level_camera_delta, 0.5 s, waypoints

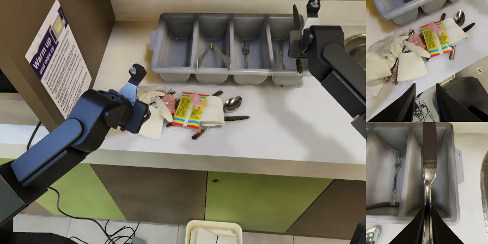R 302 589 643, 3 75 66, 100 1 -6, 10. L -123 588 431, 33 79 51, 84 -1 -54, 29. Camera 1650, -3 83 56, 100 4 0

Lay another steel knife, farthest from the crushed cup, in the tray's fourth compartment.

R506543583493502501490 L500500500500500500501
